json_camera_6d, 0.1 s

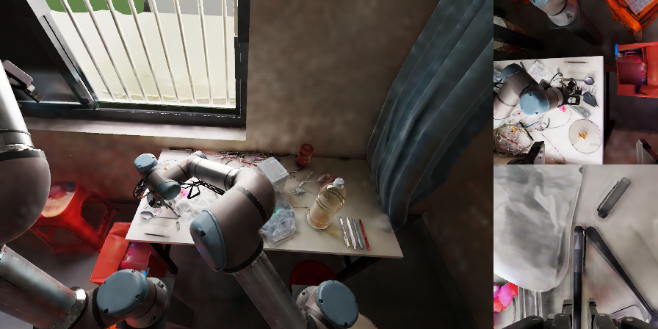R -376 189 1021, -3 64 77, -65 57 -50, 17. L -601 -166 598, 31 58 75, -95 16 27, 88. Camera 938, 3 -64 -77
{"right": {"position": [-0.376, 0.189, 1.021], "rotation": [0.758, 0.514, -0.401, -0.652, 0.571, -0.499], "gripper": 0.017}, "left": {"position": [-0.601, -0.166, 0.598], "rotation": [-0.033, 0.799, -0.600, -0.949, 0.164, 0.270], "gripper": 0.088}}

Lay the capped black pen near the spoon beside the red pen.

{"right": {"position": [-0.376, 0.194, 1.024], "rotation": [0.758, 0.513, -0.403, -0.652, 0.571, -0.499], "gripper": 0.017}, "left": {"position": [-0.601, -0.166, 0.598], "rotation": [-0.033, 0.799, -0.601, -0.949, 0.164, 0.270], "gripper": 0.088}}
